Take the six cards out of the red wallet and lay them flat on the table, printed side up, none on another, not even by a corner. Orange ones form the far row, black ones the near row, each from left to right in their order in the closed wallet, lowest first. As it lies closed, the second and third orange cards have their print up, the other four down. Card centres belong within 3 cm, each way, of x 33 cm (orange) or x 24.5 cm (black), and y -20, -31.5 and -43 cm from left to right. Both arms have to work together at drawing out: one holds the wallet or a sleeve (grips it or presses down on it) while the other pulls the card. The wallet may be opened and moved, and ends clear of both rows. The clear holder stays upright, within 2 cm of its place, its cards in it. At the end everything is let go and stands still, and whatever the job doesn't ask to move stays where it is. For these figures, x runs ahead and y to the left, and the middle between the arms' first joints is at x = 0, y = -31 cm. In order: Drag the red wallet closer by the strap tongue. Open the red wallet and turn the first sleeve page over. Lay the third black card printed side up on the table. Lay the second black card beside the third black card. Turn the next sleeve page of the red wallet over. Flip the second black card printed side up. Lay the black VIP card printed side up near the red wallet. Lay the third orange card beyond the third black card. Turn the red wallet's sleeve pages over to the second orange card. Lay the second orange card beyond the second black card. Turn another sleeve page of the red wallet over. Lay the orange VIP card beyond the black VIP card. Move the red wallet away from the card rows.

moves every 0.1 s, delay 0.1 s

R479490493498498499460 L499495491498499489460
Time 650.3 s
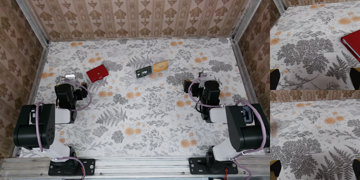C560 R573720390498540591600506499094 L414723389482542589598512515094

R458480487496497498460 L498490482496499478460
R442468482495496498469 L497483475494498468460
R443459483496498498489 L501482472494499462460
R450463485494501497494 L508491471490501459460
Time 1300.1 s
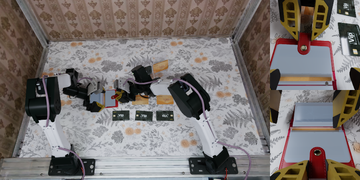C560 R469735376414550494494501600021 L456732371582557499508486401093

L496505515513501501500
L497505517513500501500
L497504517513500501500
R498500496 L497504517513500501500
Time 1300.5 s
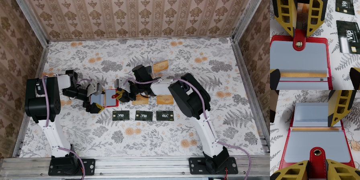C560 R470735377414551495495501600021 L455733370582557499508487401093

R497500495 L497502518513500501500
R497500496 L497502518512500501500
R497500496 L497502519512500501500
R497500496 L497501518512500501500
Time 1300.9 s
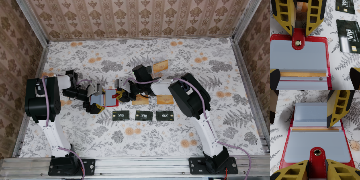C560 R470735377414551495495501600021 L455733370582557499508487401093

R497500496 L497502518512500501500
R497500496 L497502518512500501500
R498500496 L497502518512500501500
R498500496 L497501518512500501500
R498500496 L497501518512500501500
R498500496 L497501517511500500500
R498500496 L497501516511500500500
R498500497 L497501516511500500500
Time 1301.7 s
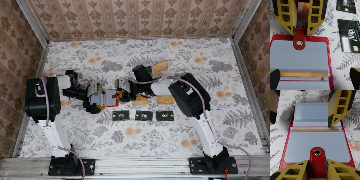C560 R470735377414551495495501600021 L455733371582557500508489401093

R498500497 L498501516510500500500
R498500497 L498501516510500500500
R498500497 L498501515510500500500
R498500497 L498501515510500500500
R499500498 L498501515510500500500
L498501515510500500500
L498501515510500500500
L498501514509500500500
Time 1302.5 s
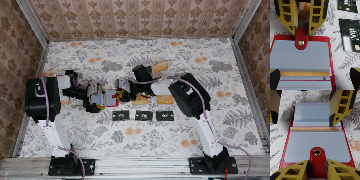C560 R470735377414551495495501600021 L455734371582557501507491401093

L499501511507500500500
L500501508505500500500
L500501506503500500500
L500501505
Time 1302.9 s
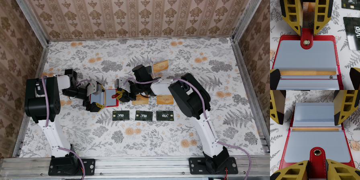C560 R470735377414551495495501600021 L455734373582557504508496400093

L500501505
L500501505
L500501505
L500501505
L500501505
L500501504
L500501504
L500500503
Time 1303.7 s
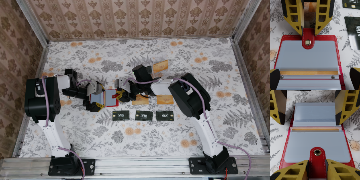C560 R470735377414551495495501600021 L455734374582557504508497400093

L500500502
L500501502
L500500502
L500500502
L500500502
L500501502
L500501502
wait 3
L502501503
L503502504
L503502504501501500500
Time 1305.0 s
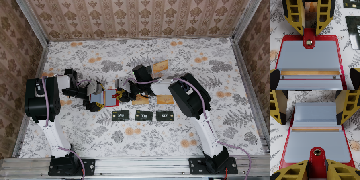C560 R470735377414551495495501600021 L455734374582557505508498400093

L504503505
L504503505
L504504504
L504504502
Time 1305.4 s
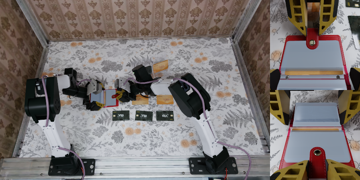C560 R470735377414551495495501600021 L454734376582557506508500400093

L504503501
L504503501
L504503500
L504503500
L504503500
L504503500
L504503500
L504503500
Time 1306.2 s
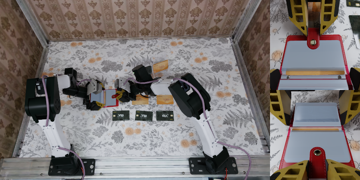C560 R470735377414551495495501600021 L455734376582557506507500400093

L503502500
hold
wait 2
L500500502500500500500
L501500504501500500500
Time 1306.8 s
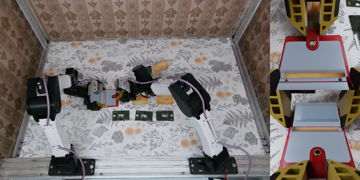C560 R470735377414551495495501600021 L455735376582557505507500400093

L501500503
L501501501
L500502499
L500503499499500500500
